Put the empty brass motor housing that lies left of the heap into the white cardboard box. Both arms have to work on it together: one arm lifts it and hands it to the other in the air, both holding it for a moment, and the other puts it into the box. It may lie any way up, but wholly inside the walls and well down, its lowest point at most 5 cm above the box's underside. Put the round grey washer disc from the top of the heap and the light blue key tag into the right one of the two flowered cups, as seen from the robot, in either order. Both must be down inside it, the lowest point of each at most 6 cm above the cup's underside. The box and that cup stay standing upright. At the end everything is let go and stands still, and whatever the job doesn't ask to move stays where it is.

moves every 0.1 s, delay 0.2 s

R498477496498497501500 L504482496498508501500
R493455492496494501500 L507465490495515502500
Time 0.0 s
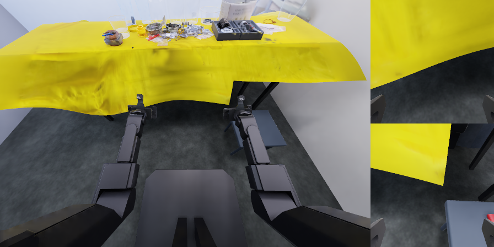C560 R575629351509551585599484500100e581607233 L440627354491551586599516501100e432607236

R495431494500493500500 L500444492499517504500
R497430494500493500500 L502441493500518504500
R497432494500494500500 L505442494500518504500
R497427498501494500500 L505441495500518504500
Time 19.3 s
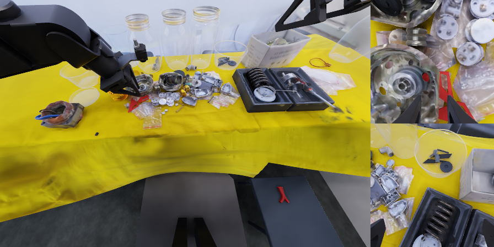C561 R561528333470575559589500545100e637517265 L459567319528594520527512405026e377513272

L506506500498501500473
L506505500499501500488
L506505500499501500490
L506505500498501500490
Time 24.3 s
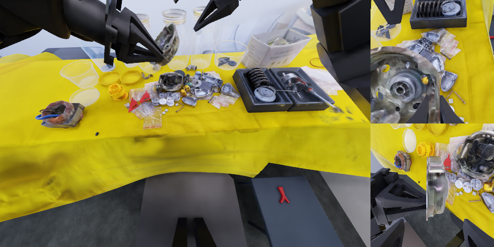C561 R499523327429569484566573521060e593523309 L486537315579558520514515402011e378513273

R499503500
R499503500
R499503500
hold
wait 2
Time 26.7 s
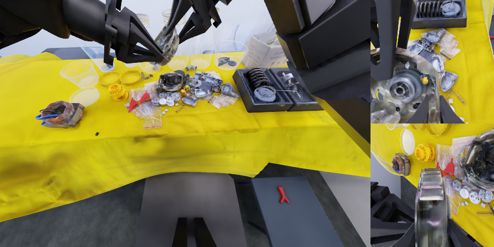C561 R490533326428567482565574517027e586532311 L486537315579558520514515402011e378513273

R500500497501499500474
R500500498
R500500498
hold
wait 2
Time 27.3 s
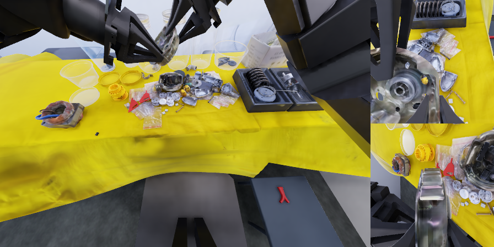C561 R490533326428567482565574518027e586532311 L486537315579558520514515402011e378513273

hold
L500500500500499500520
L500500500500499500520
L500500500500500500516
R500501502
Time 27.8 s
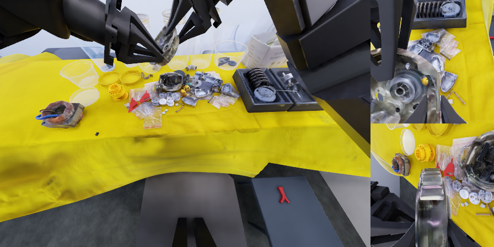C561 R490533326428567483564574519027e586532311 L486537315579558520514515402020e378513273

R500501502
R500501502
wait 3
L488492498
L476483496
L466474501501497500500
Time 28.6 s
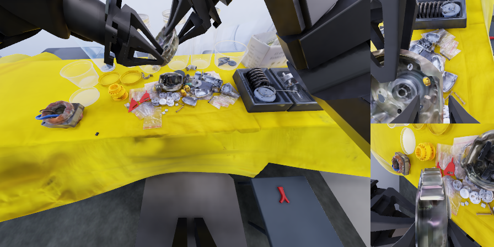C561 R490533325428567483564574520027e586532311 L486537314579558519513514402029e377512272

L475480504502497500500
L482486511507501500500
L484490510510506502500
R515497502503499497490 L484490514511504502500
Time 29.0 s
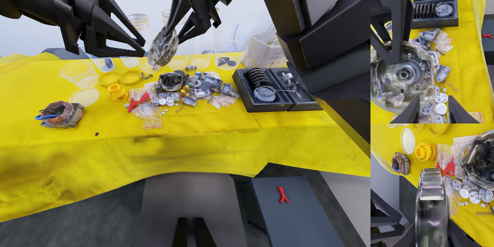C561 R490533325428567483564574520027e586532311 L478531310579559517509516402029e373511265

R530495504505497493490 L488490514511504501500
R541493510508499491490 L491492510510505501500
R529488512508502495490 L493494510505501500500
R526488507507500495490 L495494509505502501500
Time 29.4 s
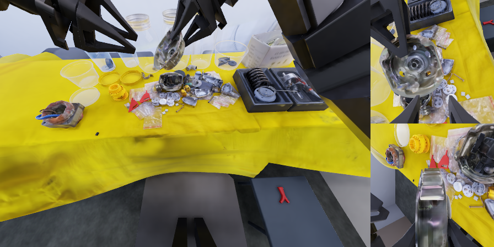C561 R495534325432571479567571523027e590530310 L474529312579559516496531405029e373511264

R532491504508497493490 L495495508509506502500
R541487509510500492490e534461479 L495493510510506501500
R530488509507502495490e527467483 L498494508505503500500
R529490508507501494490 L499496508505504501500
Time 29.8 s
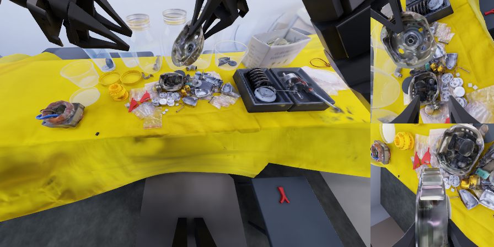C561 R506532327439577483571563531027e598522306 L471528313578560516488541409029e373511264

R532492508507498493490 L499497507508507502500
R541490512509499492490 L499495510509507501500e504508510
R529488510507502495490e520471480 L499495508506503500500e503507507
R527490511506501496490e516471481 L500498508504504500496
